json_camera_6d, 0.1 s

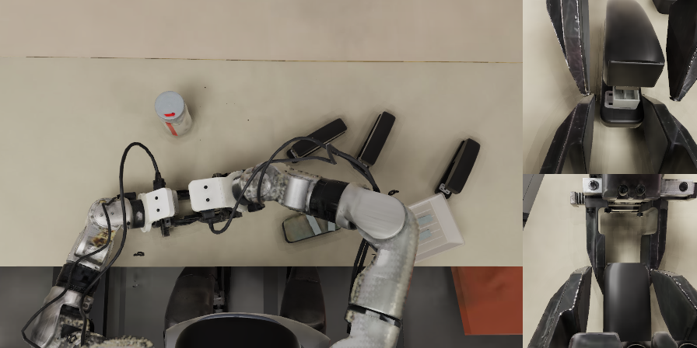R -103 56 817, -71 26 65, -19 -97 17, 43. L -110 60 844, 88 -8 48, 18 97 -17, 29. Camera 855, 3 -16 -99
{"right": {"position": [-0.103, 0.056, 0.817], "rotation": [-0.675, 0.007, -0.738, -0.195, -0.966, 0.169], "gripper": 0.043}, "left": {"position": [-0.110, 0.060, 0.844], "rotation": [0.447, -0.234, -0.864, 0.184, 0.969, -0.167], "gripper": 0.029}}

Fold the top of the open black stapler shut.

{"right": {"position": [-0.097, 0.050, 0.803], "rotation": [-0.675, 0.013, -0.737, -0.194, -0.968, 0.161], "gripper": 0.052}, "left": {"position": [-0.110, 0.060, 0.844], "rotation": [0.447, -0.234, -0.864, 0.184, 0.969, -0.167], "gripper": 0.000}}
